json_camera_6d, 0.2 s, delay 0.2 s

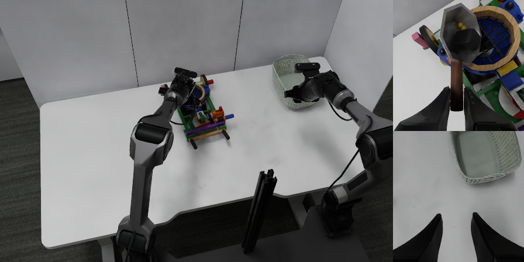R 344 -115 1344, -6 8 100, 100 -7 7, 32. L -64 -106 1437, -11 14 98, 95 30 6, 14. Camera 1231, 0 -58 -81
{"right": {"position": [0.344, -0.115, 1.344], "rotation": [-0.073, -0.995, 0.072, 0.995, -0.069, 0.066], "gripper": 0.032}, "left": {"position": [-0.064, -0.106, 1.437], "rotation": [0.288, -0.943, 0.169, 0.952, 0.301, 0.060], "gripper": 0.014}}

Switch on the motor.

{"right": {"position": [0.344, -0.115, 1.344], "rotation": [-0.073, -0.995, 0.072, 0.995, -0.069, 0.066], "gripper": 0.033}, "left": {"position": [-0.056, -0.108, 1.429], "rotation": [0.408, -0.904, 0.129, 0.835, 0.426, 0.348], "gripper": 0.000}}
